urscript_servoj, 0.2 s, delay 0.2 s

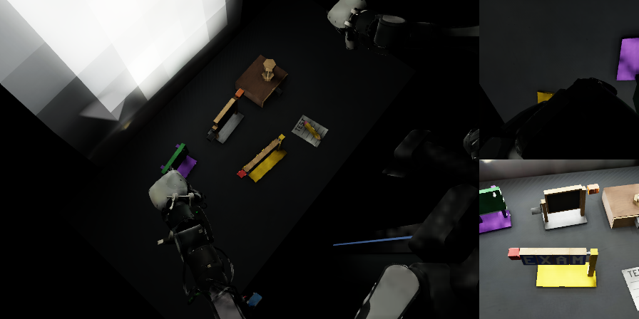R joints 2 -39 45 -61 -65 -13, 410 -369 191, 9 18 -98, 89 -46 0, 30, tips -48 -100 66, -48 -44 71, -30 -74 2, -42 -74 -12, -52 -71 -29. L joints 38 -31 61 3 5 34, 437 277 161, -15 -45 -88, 99 -3 -15, 6, tips 12 -85 74, 12 -52 75, 18 -73 14, 36 -72 6, 55 -70 -2. Camera 239 317 1011, 19 -21 -96, -76 -65 0
servoj([0.0384, -0.6829, 0.7852, -1.0640, -1.1429, -0.2282]) # right
rq_move(173) # right
set_thumb([-0.048, -0.100, 0.066]) # right
set_index([-0.048, -0.044, 0.071]) # right
set_middle([-0.030, -0.074, 0.002]) # right
set_ring([-0.042, -0.074, -0.012]) # right
set_little([-0.052, -0.071, -0.029]) # right
servoj([0.6571, -0.5401, 1.0581, 0.0516, 0.0849, 0.5906]) # left
rq_move(239) # left
set_thumb([0.012, -0.085, 0.074]) # left
set_index([0.012, -0.052, 0.075]) # left
set_middle([0.018, -0.073, 0.014]) # left
set_ring([0.036, -0.072, 0.006]) # left
set_little([0.055, -0.070, -0.002]) # left

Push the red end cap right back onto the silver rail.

rq_move(160) # right
set_thumb([-0.048, -0.099, 0.066]) # right
servoj([0.3953, -0.5990, 1.2167, 0.2280, 0.4161, 0.5005]) # left
rq_move(247) # left
set_thumb([0.012, -0.086, 0.074]) # left
set_index([0.012, -0.051, 0.075]) # left
